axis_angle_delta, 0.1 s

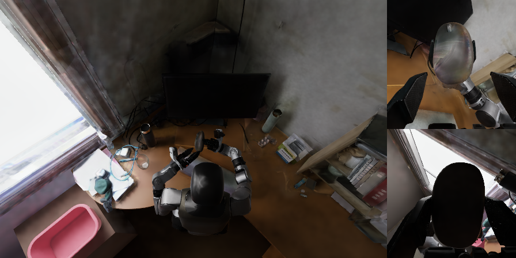R 303 37 236, 5 85 53, 45 45 -77, 62. L 247 64 225, 72 -69 7, -47 -41 78, 82. Camera -135 50 1164, 47 3 -88, 9 -100 2

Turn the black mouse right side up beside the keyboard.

right position: 0.0 0.0 0.0; gripper: 5.0
left position: 0.8 -0.4 -0.2; rotation: 0.46 0.56 0.69 1.0
